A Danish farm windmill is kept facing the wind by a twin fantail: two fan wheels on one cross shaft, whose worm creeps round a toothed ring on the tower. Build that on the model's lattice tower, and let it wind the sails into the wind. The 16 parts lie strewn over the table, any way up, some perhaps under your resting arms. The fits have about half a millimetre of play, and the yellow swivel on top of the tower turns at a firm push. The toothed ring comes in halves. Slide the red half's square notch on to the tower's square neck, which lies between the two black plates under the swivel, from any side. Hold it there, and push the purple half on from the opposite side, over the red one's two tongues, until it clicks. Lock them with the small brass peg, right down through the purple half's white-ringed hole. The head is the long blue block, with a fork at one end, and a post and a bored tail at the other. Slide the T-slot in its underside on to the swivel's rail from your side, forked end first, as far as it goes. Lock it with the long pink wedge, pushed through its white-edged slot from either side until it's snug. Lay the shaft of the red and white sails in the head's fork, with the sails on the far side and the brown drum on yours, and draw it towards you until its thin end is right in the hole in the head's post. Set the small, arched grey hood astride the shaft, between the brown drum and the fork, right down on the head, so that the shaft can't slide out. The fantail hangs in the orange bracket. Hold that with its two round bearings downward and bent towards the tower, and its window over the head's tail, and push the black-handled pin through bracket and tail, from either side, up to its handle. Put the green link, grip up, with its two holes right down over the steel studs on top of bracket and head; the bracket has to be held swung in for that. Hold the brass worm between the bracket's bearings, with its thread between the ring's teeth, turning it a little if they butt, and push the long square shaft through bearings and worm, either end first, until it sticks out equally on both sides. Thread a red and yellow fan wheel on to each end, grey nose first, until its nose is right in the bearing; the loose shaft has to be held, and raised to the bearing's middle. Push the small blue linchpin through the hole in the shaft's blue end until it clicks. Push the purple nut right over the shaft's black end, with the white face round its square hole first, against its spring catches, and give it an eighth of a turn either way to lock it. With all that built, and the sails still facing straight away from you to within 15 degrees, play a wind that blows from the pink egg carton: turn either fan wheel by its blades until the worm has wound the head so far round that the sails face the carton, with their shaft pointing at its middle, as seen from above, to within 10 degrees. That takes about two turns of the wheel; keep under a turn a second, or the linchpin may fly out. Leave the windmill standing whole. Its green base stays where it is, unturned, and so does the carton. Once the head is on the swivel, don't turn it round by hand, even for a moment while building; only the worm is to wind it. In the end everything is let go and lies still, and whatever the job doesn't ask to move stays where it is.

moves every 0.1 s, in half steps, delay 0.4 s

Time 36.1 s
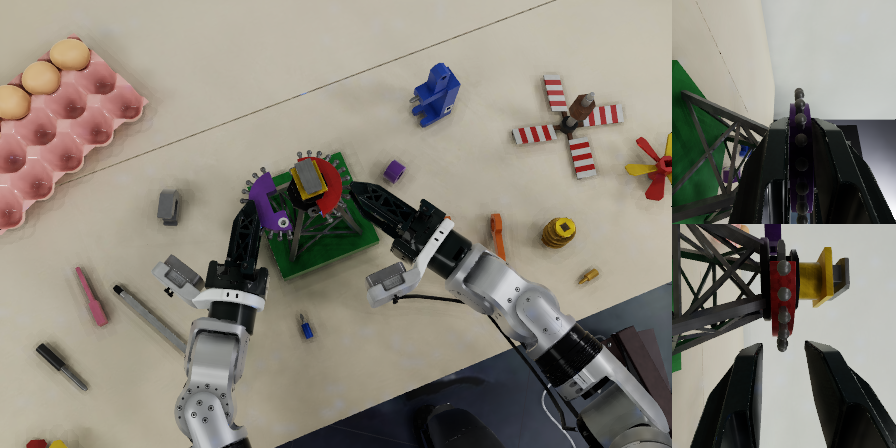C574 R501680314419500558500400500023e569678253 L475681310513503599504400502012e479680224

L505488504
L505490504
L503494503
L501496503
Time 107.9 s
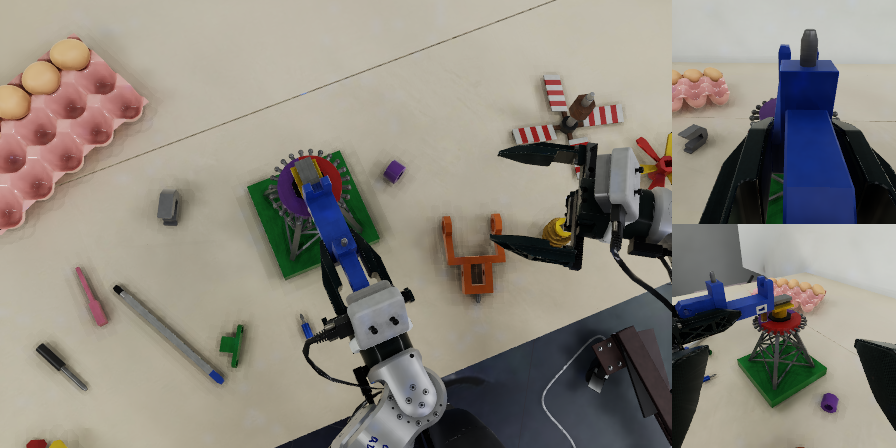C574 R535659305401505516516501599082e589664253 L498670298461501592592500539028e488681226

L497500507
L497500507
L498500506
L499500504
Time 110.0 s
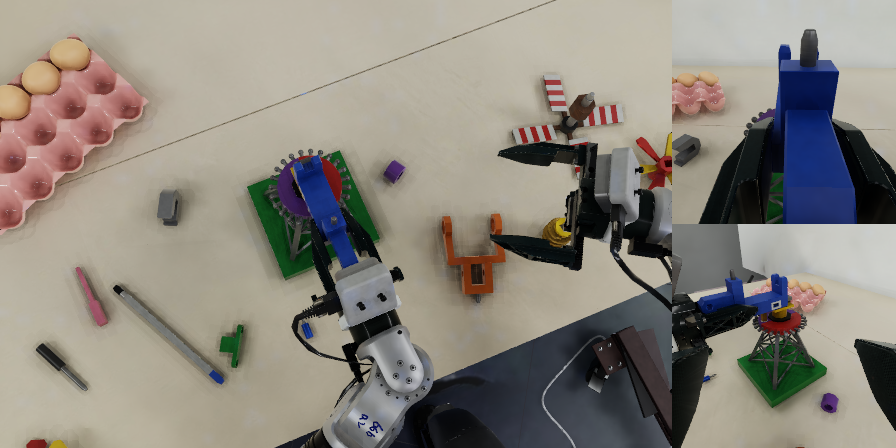C574 R535659305401505516516501599082e589664253 L495670304461499592592499539028e486680229

L500500500
hold
hold
L499500502
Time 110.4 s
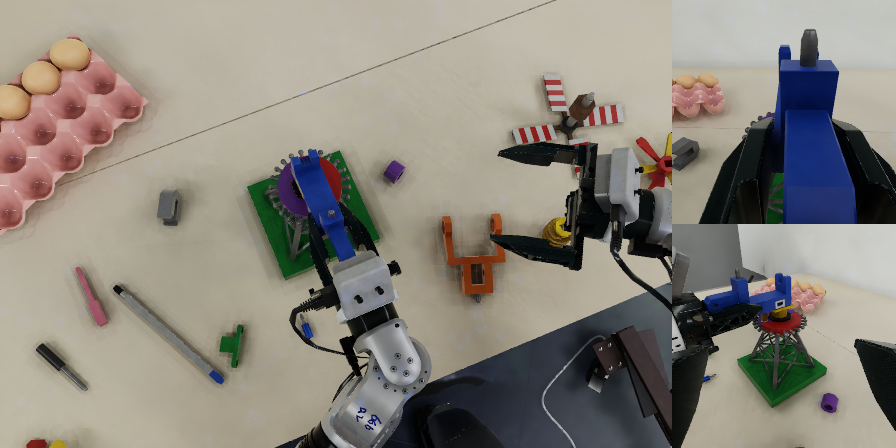C574 R535659305401505516516501599082e589664253 L495670305461499592592499539028e486679230

L499500504
L497500507
L496500509497500501490
L500500500500500500490
L500500500
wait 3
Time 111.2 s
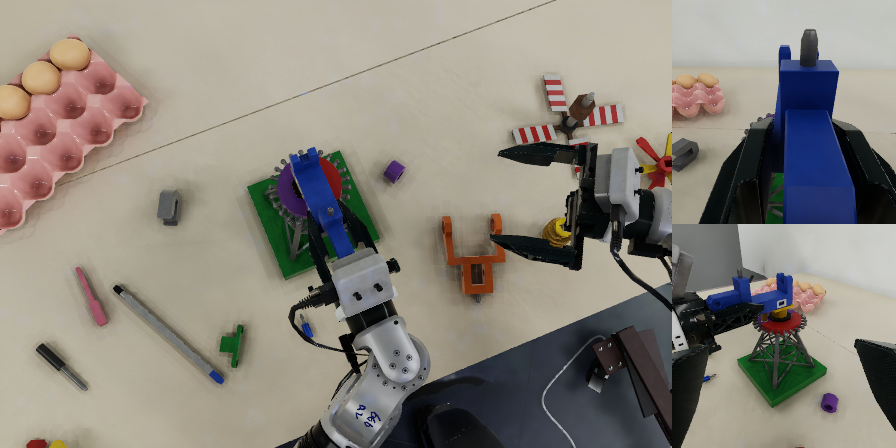C574 R535659305401505516516501599082e589664253 L495670306461500592592499539028e486679230

L499502502
L498500506
L497500507499500502490
L496502509
L500500500500500500490
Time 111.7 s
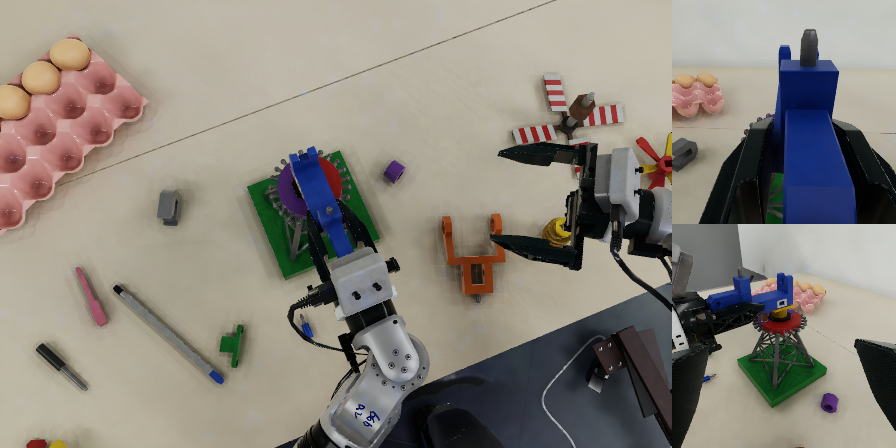C574 R535659305401505516516501599082e589664253 L495670306461500592592499539028e486679230

L500500500
hold
hold
L499500502
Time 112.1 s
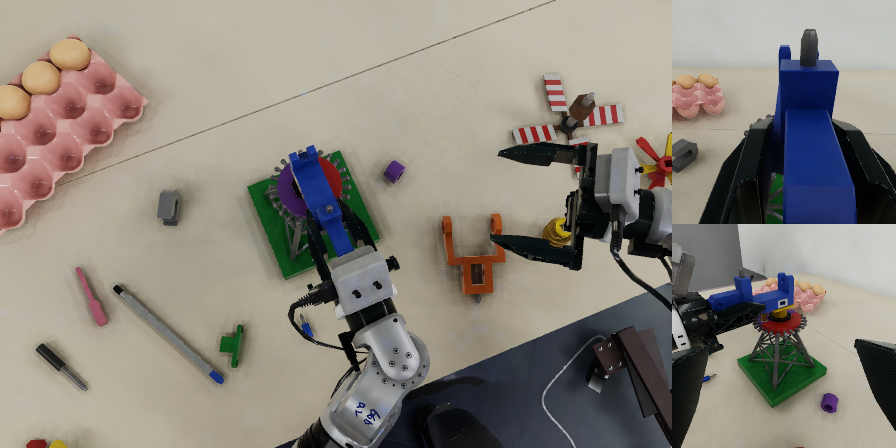C574 R535659305401505516516501599082e589664253 L494670306461499592592499539028e486679231

L498500506
L497500507499500502490
L500500500500500500490
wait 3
L499500504
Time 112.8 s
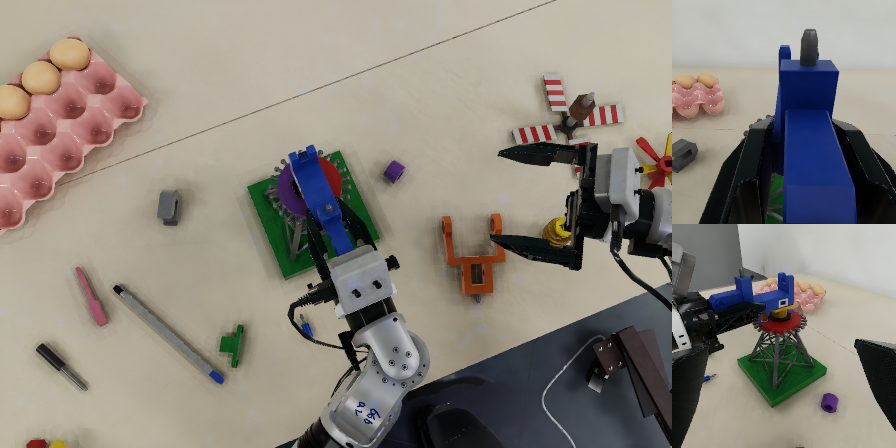C574 R535659305401505516516501599082e589664253 L494670306461499592592499539028e486679231

L498500506
L497500507
L496500511499500502490
L500500500500500500490
L500500500
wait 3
Le476490517
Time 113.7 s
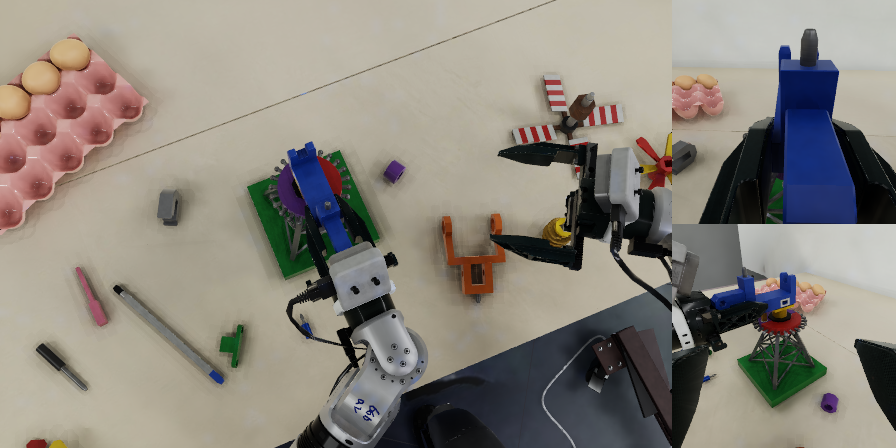C574 R535659305401505516516501599082e589664253 L494670307461499592592499539028e486679231

Le454478532
Le452474535
hold
hold
hold
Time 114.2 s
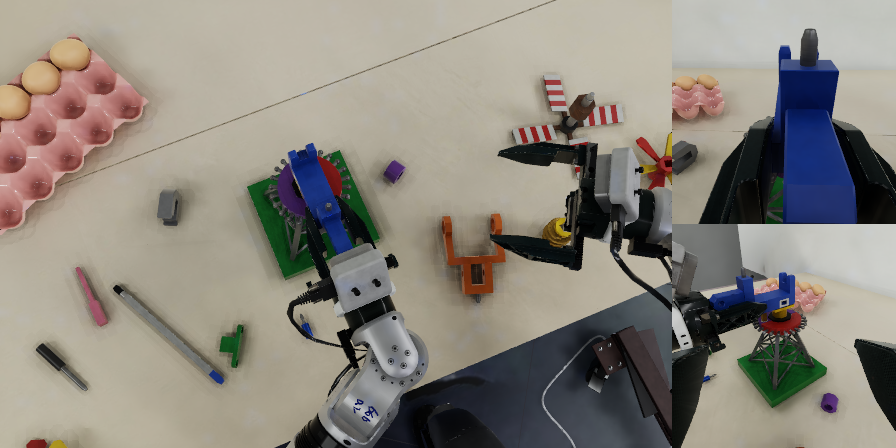C574 R535659305401505516516501599082e589664253 L494670307461499592592500539028e485678232

hold
hold
hold
hold
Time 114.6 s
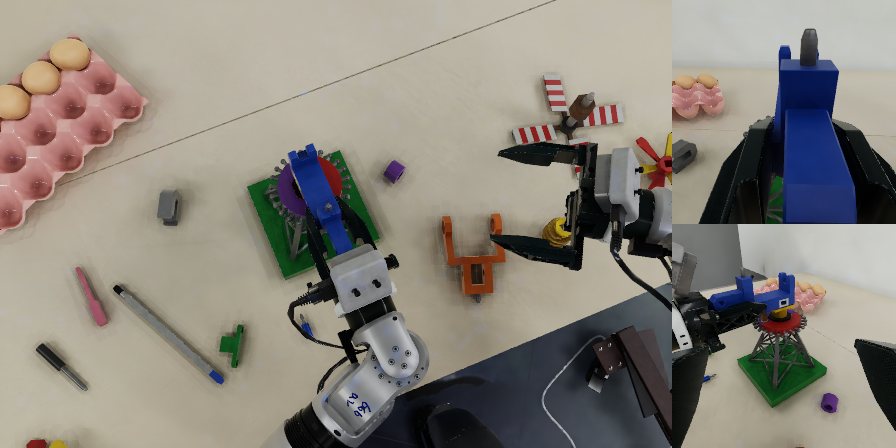C574 R535659305401505516516501599082e589664253 L494670306461499592592499539028e481676235

hold
hold
hold
L497500503
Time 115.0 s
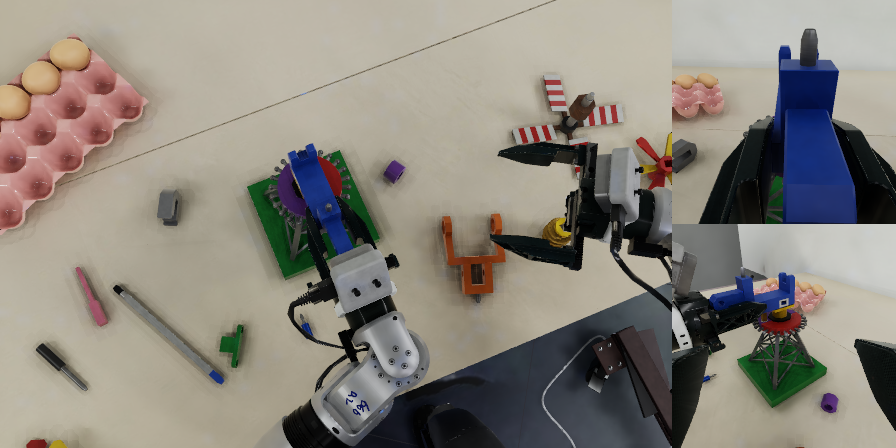C574 R535659305401505516516501599082e589664253 L494670306461499592592498539028e480676236

L496500505
L495500507
L495500507499500502490
L495500507
L495500507
L495500509
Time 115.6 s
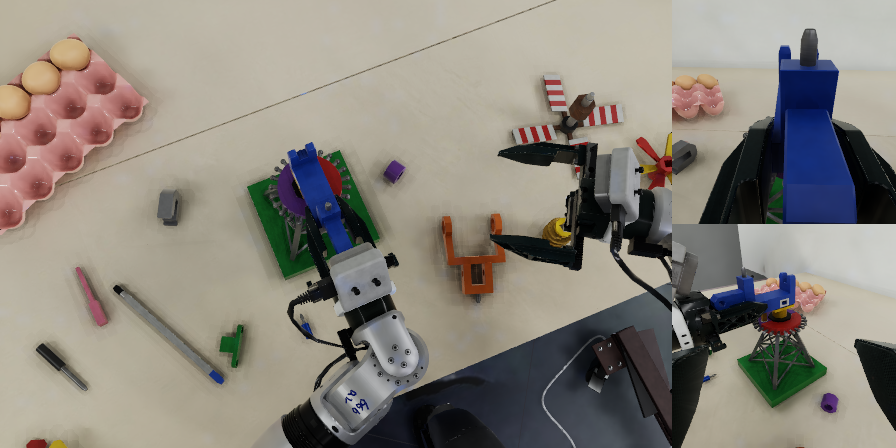C574 R535659305401505516516501599082e589664253 L494670307461499592592499539028e479675236

L494500510e509502499
L494500510e509504499
L494500510
L495500509
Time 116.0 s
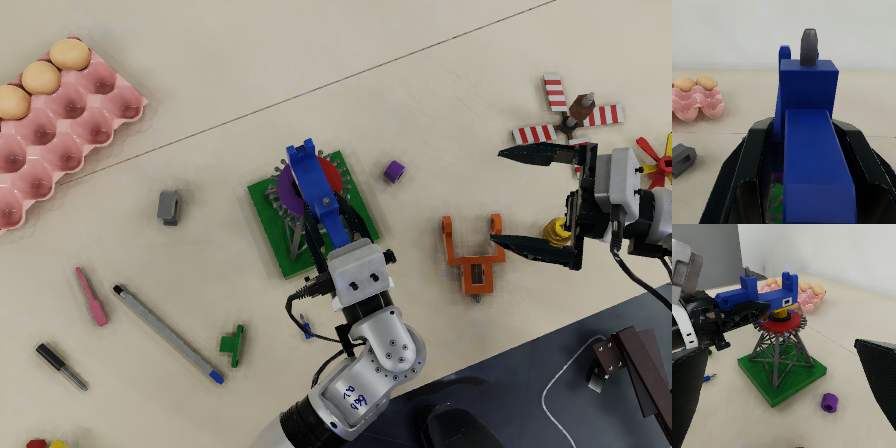C574 R535659305401505516516501599082e589664253 L494670308461499592592500539028e479675236

L495500509
L496500509
L496500511
L495500507
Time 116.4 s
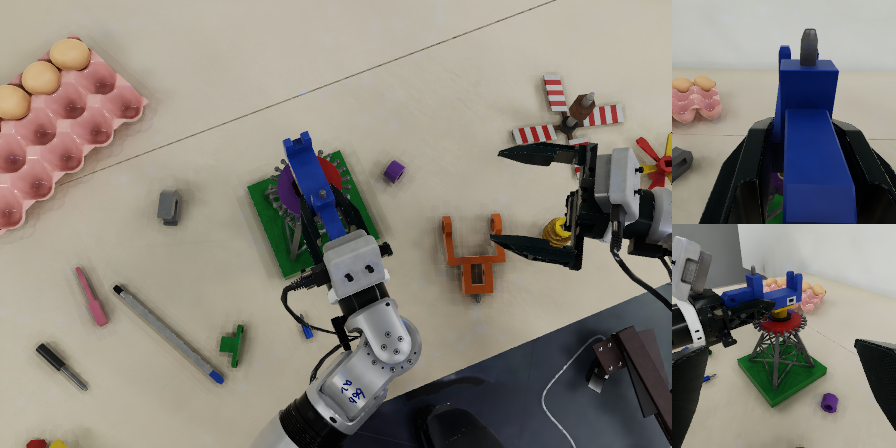C574 R535659305401505516516501599082e589664253 L493670310461499592592499539028e480675237

L497500503
hold
hold
hold
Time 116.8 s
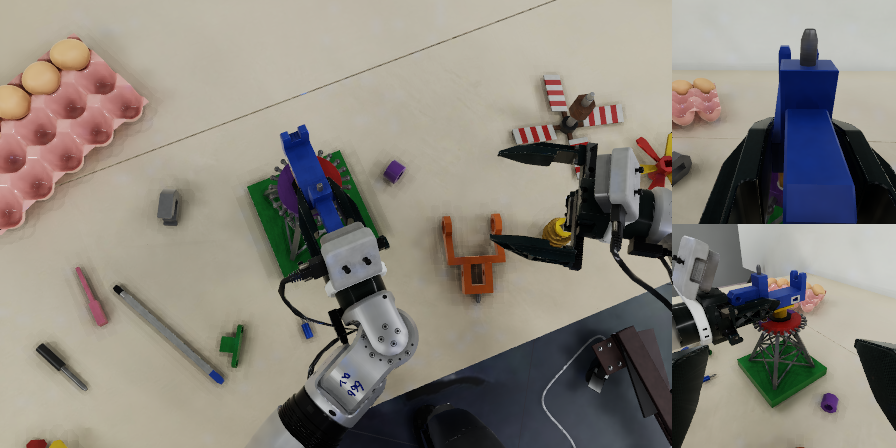C574 R535659305401505516516501599082e589664253 L492670312461499592592500539028e480675238

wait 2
L500500500
L500500500500500500525
L500500500500500500525
L498500499500498500520
L496500499
L496500499
L496500499
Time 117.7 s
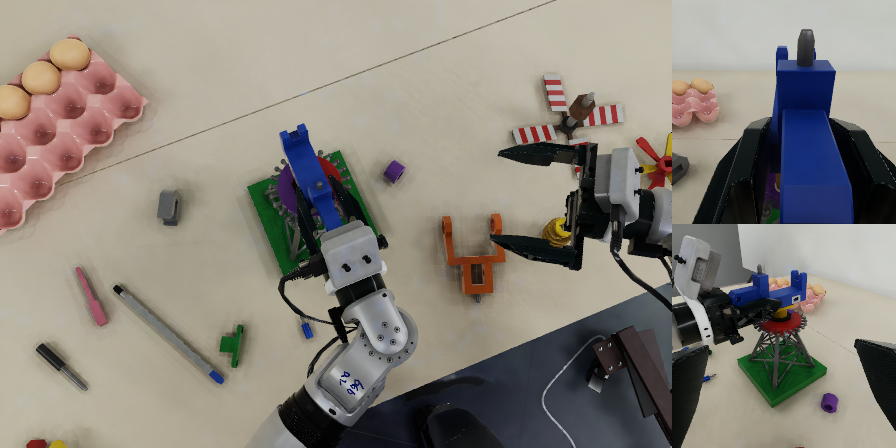C574 R535659305401505516516501599082e589664253 L492670312462499593593500538040e480674238

hold
L508500473
L519500450
L531498430
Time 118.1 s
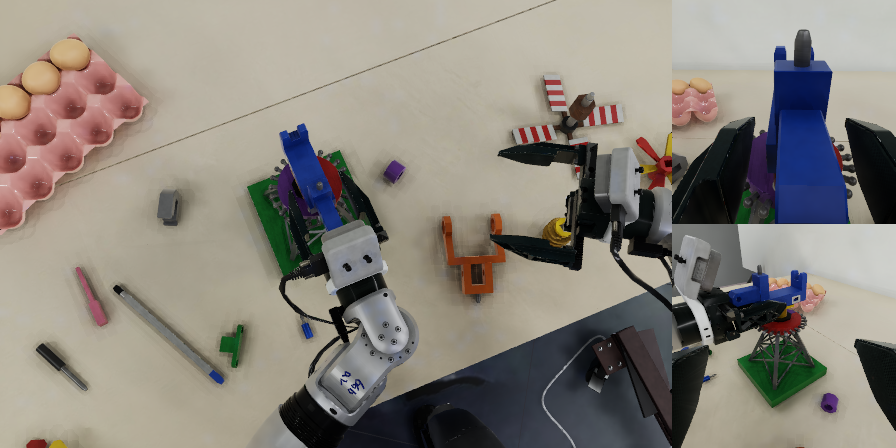C574 R535659305401505516516501599082e589664253 L492670312462499592592499538051e480675238

L535498426
L536498422
L526498444e521522457
L514502441497502503500e519522445
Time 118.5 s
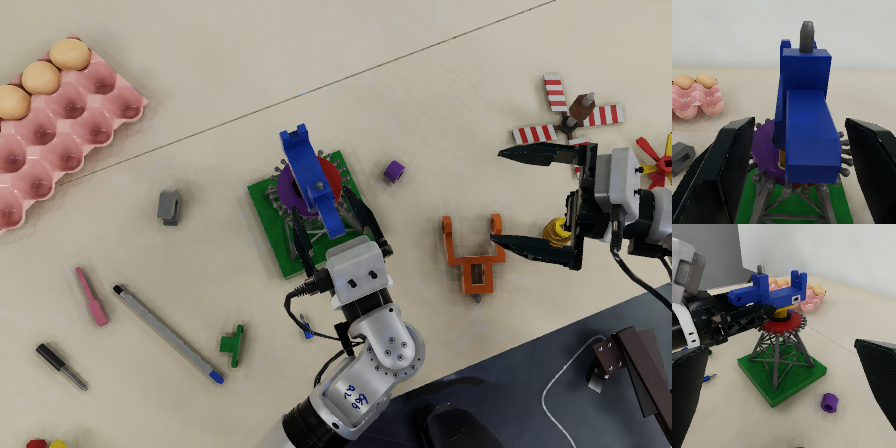C574 R535659305401505516516501599082e589664253 L494670307461500592592499539051e481676235

L505506431493500502500
Re500500500 L502500449e495510464
Re500500500 L506500474e489502489
Re500500500 L505502491e487496506
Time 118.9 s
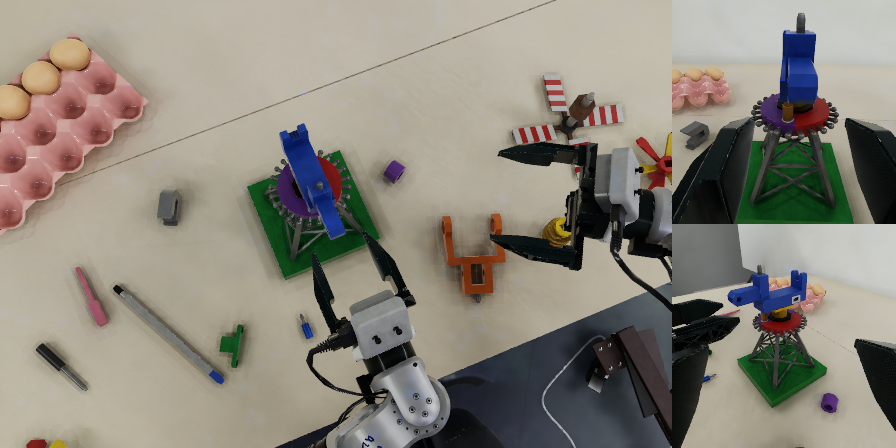C574 R535659305401505516516501599082e589664253 L499671295461500592592500539051e482680228

L506510474
L479524477489504496500
L452532486481502493500
L432536500478502490500e470500456
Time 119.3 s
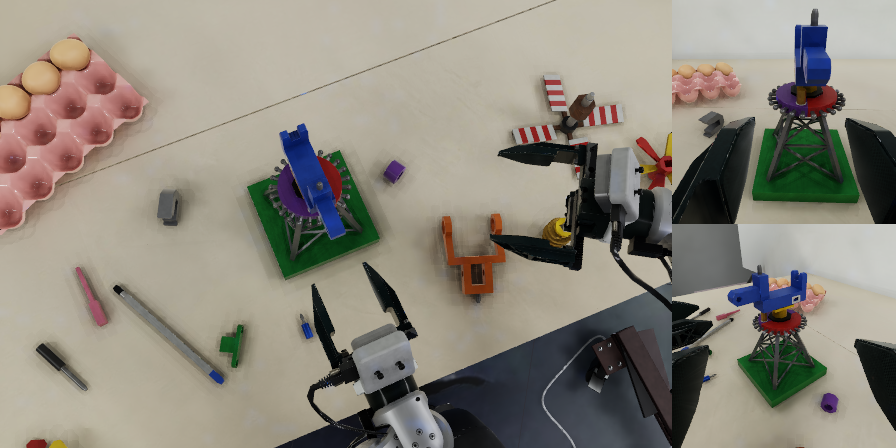C574 R535659305401505516516501599082e589664253 L499670288460501592592501540051e482681222

L452528501484502492500e486502463
L447528499486500492500
L441532499485500494500
L429540496482498491500
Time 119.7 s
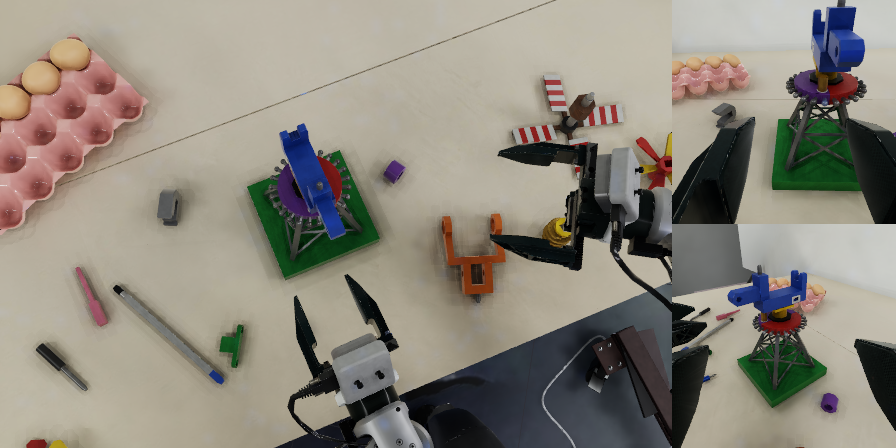C574 R535659305401505516516501599082e589664253 L493674286460507591592503540051e477681219

L452530497488500491500
L450530496488500491473
L440536494486498491473
L426542493482496491485
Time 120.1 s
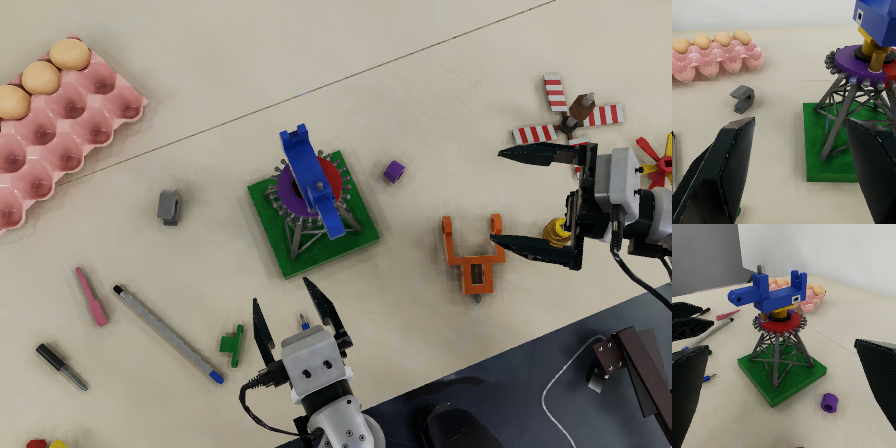C574 R535659305401505516516501599082e589664253 L482679286459516590591504540051e473680214

L446530495486498491500
L445530492488498491500
L438534489486496491500
L421538487485494490500
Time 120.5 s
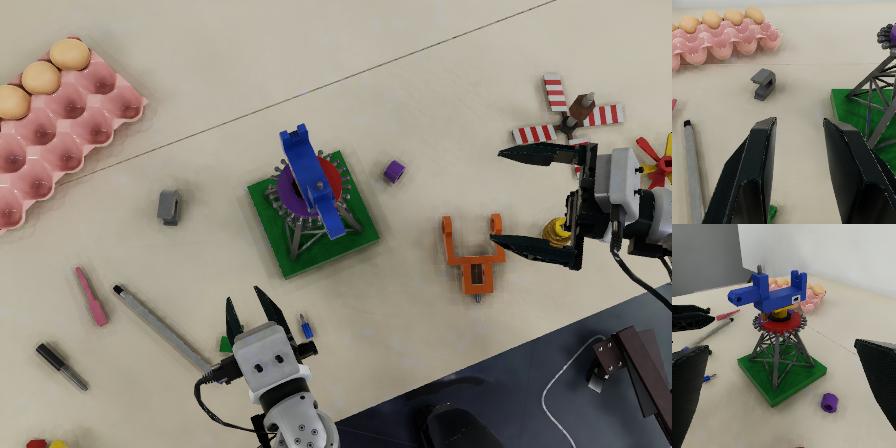C574 R535659305401505516516501599082e589664253 L472684286459524588591503541026e468678210

L442528491488496491500
L440528488490496492500
L435530486488496491500
L419534482486494491500
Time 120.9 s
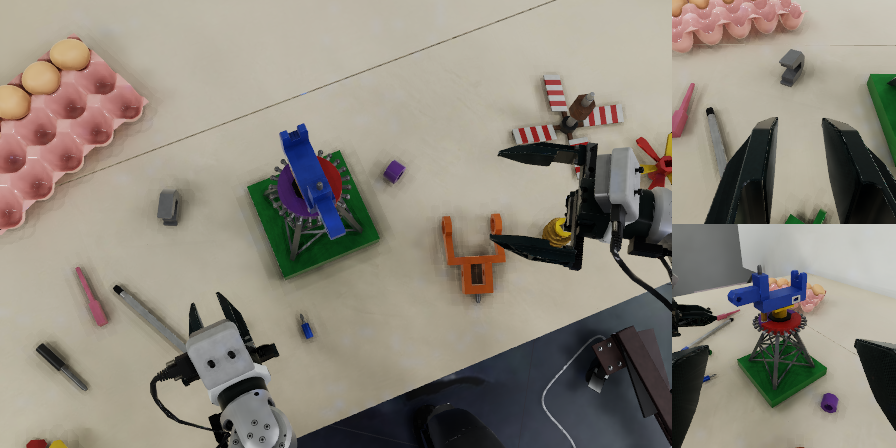C574 R535659305401505516516501599082e589664253 L461689285459532585591502542025e463675206

L439526485490494492500
L441524480492492493500
L442522478491494495500
L439522475491494495500
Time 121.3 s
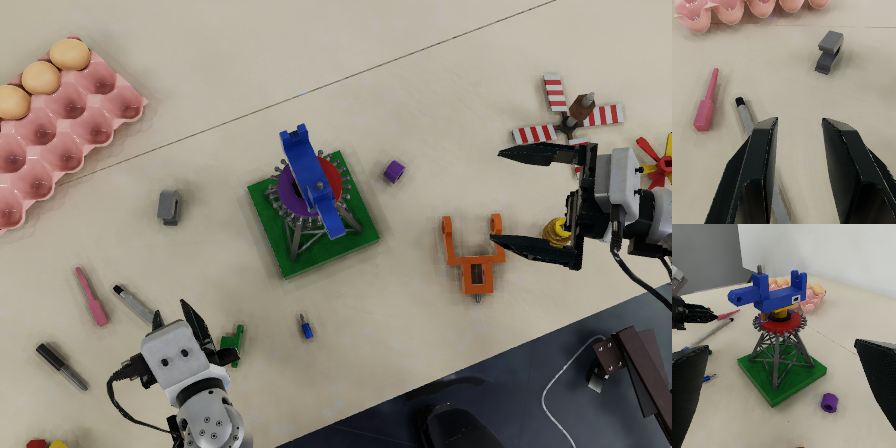C574 R535659305401505516516501599082e589664253 L449694283459541582590501544025e459672204

L448518478493494495500
L456514481495494496500
L467510485496496499500
L473510492
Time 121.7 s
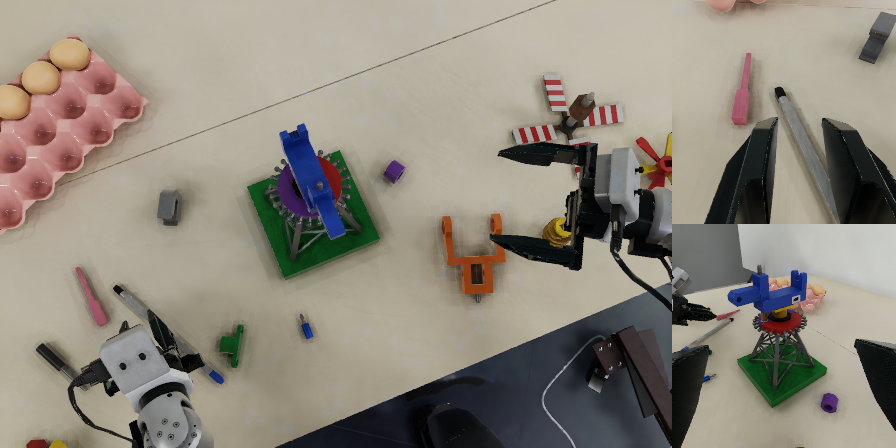C574 R535659305401505516516501599082e589664253 L441697281459545579589500546025e457669203

L475510497
L475508499498496499500
L478508500
L478510500
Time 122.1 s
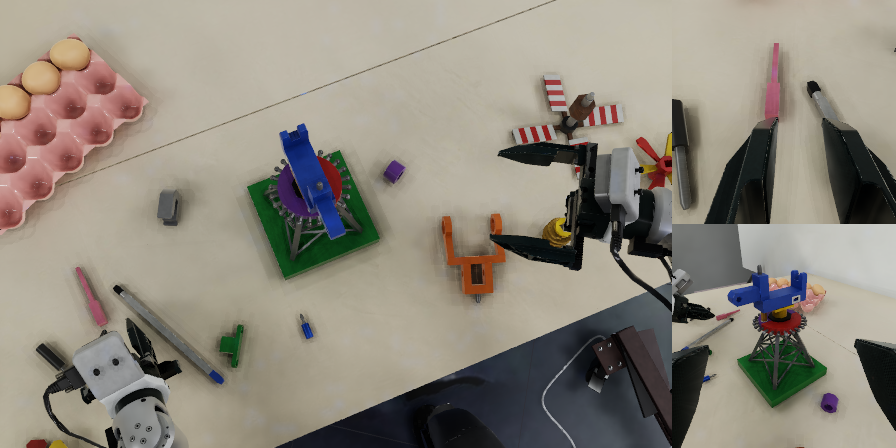C574 R535659305401505516516501599082e589664253 L435700279459548577588499548025e456668203

L480510501
L483508500
L488506498
L491502495
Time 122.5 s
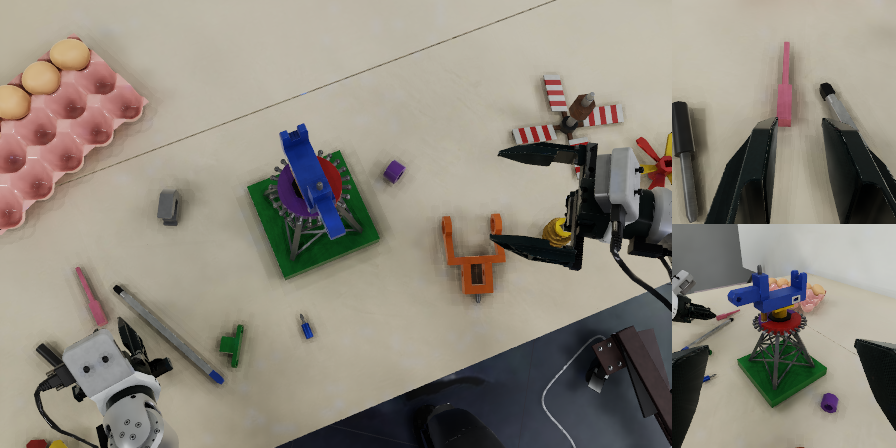C574 R535659305401505516516501599082e589664253 L432701280458549576587499549025e456668204

L493500495
L493500495
L493500495
L493500495
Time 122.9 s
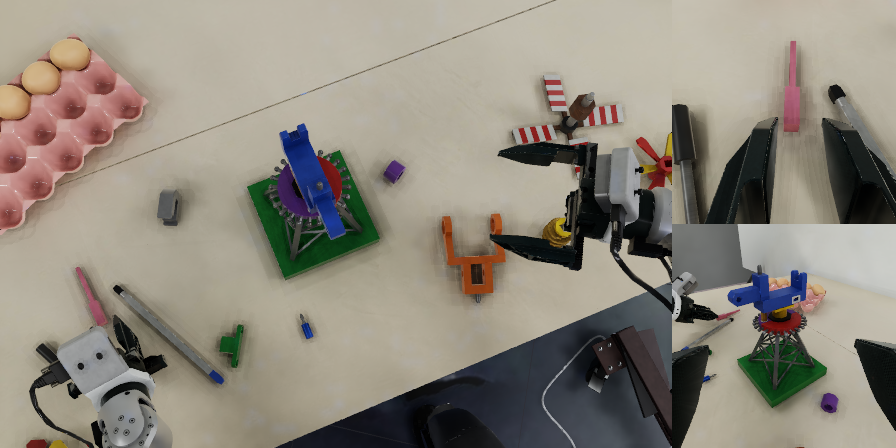C574 R535659305401505516516501599082e589664253 L431703281458549576587498549025e456668205

L495500496
L495498496
L496498499
hold
hold
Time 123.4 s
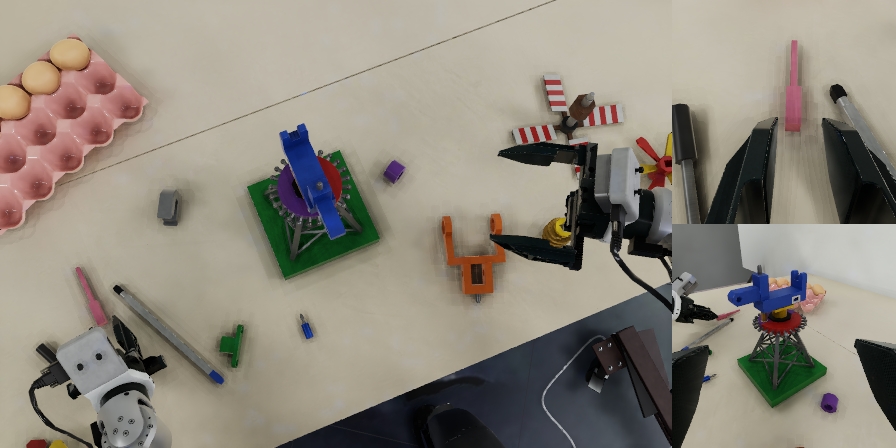C574 R535659305401505516516501599082e589664253 L430703280458549576587498549025e456668205

hold
L495506509499502502500
L491512518501504503500
L488516519502504505500
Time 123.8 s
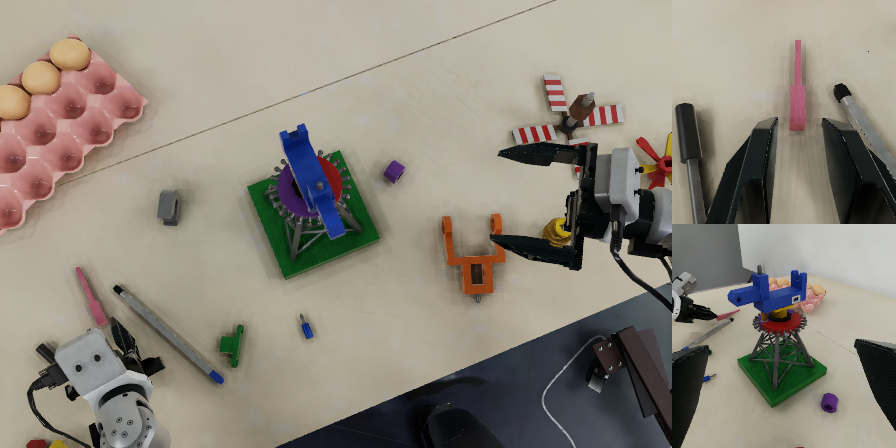C574 R535659305401505516516501599082e589664253 L430703280458549576587499549025e456668205

L497516514
L498512512
L499510515
L497510514
L498510512
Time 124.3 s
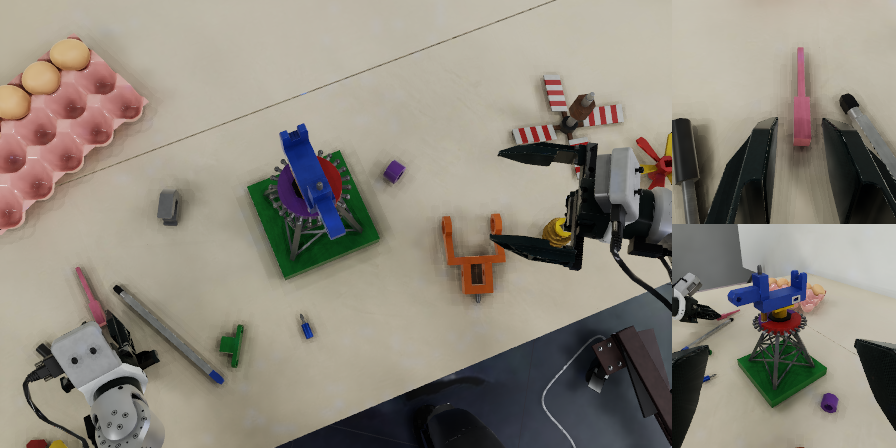C574 R535659305401505516516501599082e589664253 L428704282457548577588500548025e456669207

L500510511
L502510511
L503508510
L504504506
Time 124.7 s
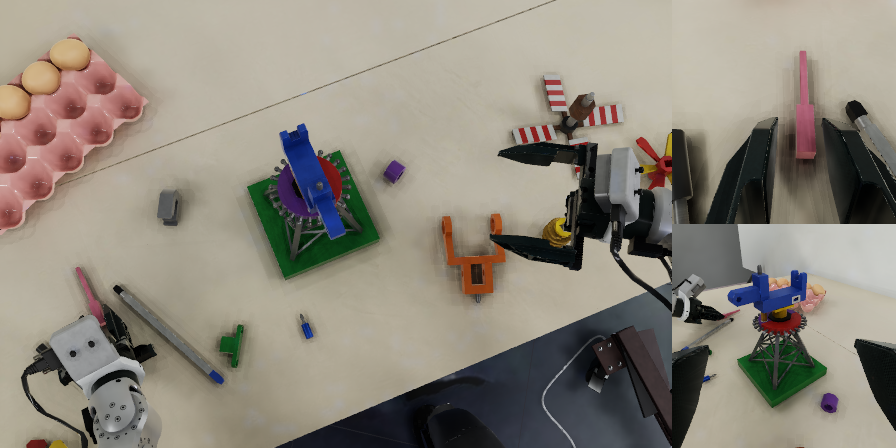C574 R535659305401505516516501599082e589664253 L426705284457547577588501548025e456669210

L505502504500502500476
L507502505501502498476
L507502505501502498490
L507502505500502500492
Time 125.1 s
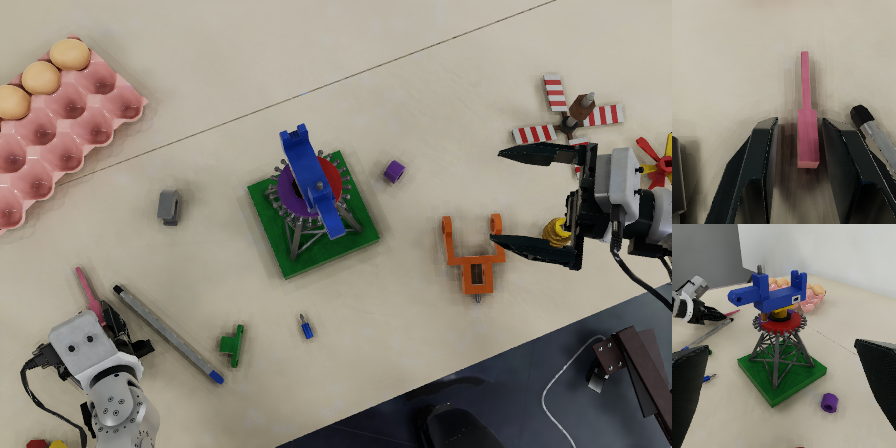C574 R535659305401505516516501599082e589664253 L426706285457547577588501548025e456670211

L506502502500502500492
L504502501500502500492
hold
hold
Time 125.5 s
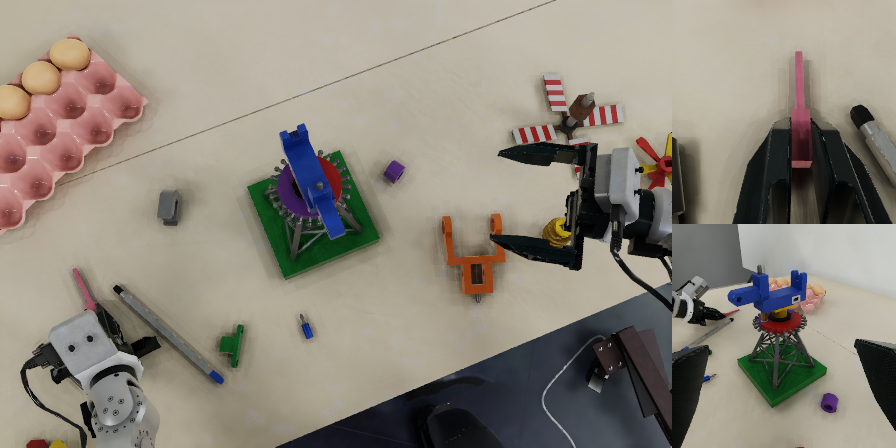C574 R535659305401505516516501599082e589664253 L426706286457547577588501548009e456670211

hold
hold
R487502499517502496500 L500476500
R475504497531504491500 L500450500
